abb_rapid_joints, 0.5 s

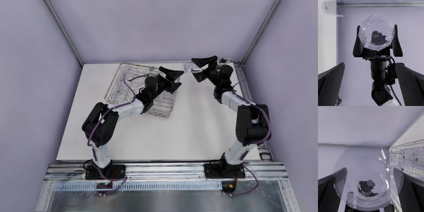R joints 4 99 60 35 -26 84, 491 -164 260, 86 50 -4, 0 -8 -100, 80. L joints -38 107 68 37 4 -87, 415 -84 248, 74 -68 -4, 1 -6 100, 85. Camera -163 16 948, 51 1 -86, -1 -100 -2
T_ROB_R: MoveAbsJ [3.9,98.7,60.3,35.3,-26.1,84.1], vmax, fine, tool0;
T_ROB_R: g_MoveTo 80.2;
T_ROB_L: MoveAbsJ [-38.3,107.5,67.8,36.9,4.4,-87.4], vmax, fine, tool0;
T_ROB_L: g_MoveTo 85.0;

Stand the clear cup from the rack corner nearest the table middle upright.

T_ROB_R: MoveAbsJ [0.6,111.1,84.3,9.6,-18.1,39.7], vmax, fine, tool0;
T_ROB_R: g_MoveTo 61.2;
T_ROB_L: MoveAbsJ [-28.0,109.9,79.7,16.9,32.9,-39.5], vmax, fine, tool0;
T_ROB_L: g_MoveTo 84.7;
